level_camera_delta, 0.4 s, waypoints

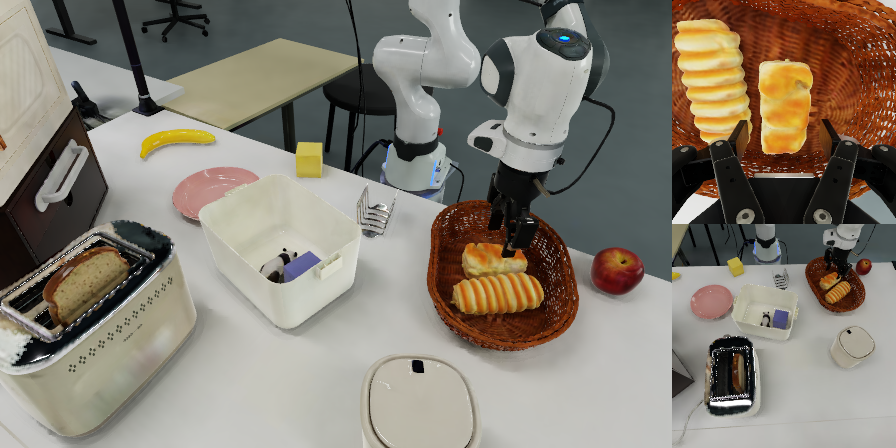R 293 540 595, 1 100 0, -6 0 100, 69. Camera 626, 0 65 76, 100 0 0

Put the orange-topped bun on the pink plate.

R499549501500501501499
